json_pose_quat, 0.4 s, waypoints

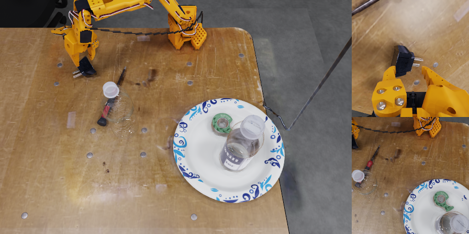R 110 -268 61, 12 -30 -95, 72 -63 29, 35. Camera 545 -36 601, -45 0 -89, 0 100 0
{"arm": {"position": [0.110, -0.268, 0.061], "rotation": [0.163, 0.902, 0.400, -0.004], "gripper": 0.035}}

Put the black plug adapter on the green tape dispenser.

{"arm": {"position": [0.105, -0.272, 0.059], "rotation": [0.164, 0.904, 0.395, -0.005], "gripper": 0.036}}
